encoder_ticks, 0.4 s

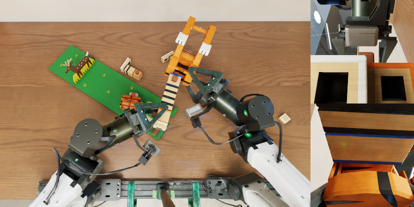R joints 18 66 26 47 -35 -91, 306 -64 312, 63 77 11, -14 -2 99, 73. L joints -34 46 25 20 31 96, 211 13 306, 45 -90 -1, 9 5 -99, 63. Camera 65 33 784, 33 -1 -95, -1 -100 0
2249,2795,2345,2585,1652,1018,73,1662,2572,2338,2280,2397,3142,63

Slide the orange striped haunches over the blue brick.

2269,2823,2377,2580,1561,1018,32,1655,2579,2336,2286,2388,3138,23
